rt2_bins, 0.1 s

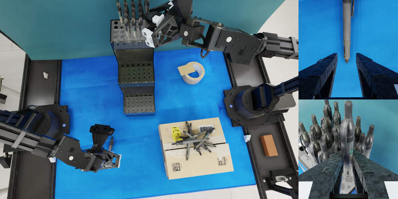R 211 -17 411, 70 63 -33, 66 -75 -1, 8. L -162 204 60, -1 0 -100, -24 -97 0, 22. Camera -146 18 779, 29 -3 -96, -11 -99 0

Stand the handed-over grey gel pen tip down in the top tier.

0 128 128 128 128 128 128 255 127 128 127 128 129 128 149
